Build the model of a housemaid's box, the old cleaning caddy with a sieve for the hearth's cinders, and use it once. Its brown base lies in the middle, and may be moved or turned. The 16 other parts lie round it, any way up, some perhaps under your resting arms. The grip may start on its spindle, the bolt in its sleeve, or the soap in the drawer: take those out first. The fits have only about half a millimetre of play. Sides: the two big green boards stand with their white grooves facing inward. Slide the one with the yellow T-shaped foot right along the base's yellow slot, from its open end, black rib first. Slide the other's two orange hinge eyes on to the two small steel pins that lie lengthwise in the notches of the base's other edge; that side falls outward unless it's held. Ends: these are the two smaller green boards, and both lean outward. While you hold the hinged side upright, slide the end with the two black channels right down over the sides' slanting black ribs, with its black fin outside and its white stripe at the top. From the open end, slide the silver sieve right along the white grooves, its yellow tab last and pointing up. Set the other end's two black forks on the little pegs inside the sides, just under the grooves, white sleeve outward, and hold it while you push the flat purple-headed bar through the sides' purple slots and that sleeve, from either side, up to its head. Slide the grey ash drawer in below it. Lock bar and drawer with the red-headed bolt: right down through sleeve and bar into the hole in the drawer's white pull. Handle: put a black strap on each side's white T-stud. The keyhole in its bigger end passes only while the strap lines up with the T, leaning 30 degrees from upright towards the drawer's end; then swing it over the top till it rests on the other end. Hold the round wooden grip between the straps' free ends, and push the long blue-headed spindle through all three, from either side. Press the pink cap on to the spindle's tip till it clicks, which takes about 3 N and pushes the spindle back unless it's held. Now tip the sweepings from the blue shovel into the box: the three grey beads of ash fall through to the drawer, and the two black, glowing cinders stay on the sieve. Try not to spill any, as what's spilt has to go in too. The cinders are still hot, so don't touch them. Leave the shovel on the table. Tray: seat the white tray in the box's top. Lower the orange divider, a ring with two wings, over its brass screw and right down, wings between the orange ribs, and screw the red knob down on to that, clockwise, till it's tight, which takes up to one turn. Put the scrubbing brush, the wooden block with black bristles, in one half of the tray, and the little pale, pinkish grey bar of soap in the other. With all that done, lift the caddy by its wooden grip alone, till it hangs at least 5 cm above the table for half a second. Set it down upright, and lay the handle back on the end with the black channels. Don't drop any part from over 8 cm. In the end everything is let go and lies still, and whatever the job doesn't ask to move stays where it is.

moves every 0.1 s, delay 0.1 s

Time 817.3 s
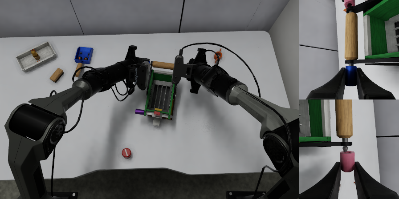C567 R534686360481578560514442580020 L498686367562554557489577438017

R501504499
R501503499
R501503499
R501503499
R501503499
R501502499
R501502499
R501502499
R501502499
R501502499
R501502499
R500502499
R499502500
R498502500
R498501500
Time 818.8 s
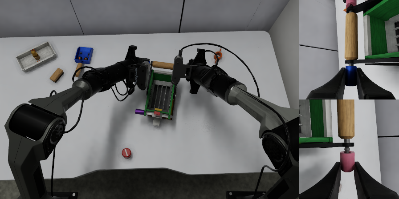C567 R534686360481578559514442580020 L498686367562554557489577438017

R498500500
R498500500
R498500500
R498501500499501499490
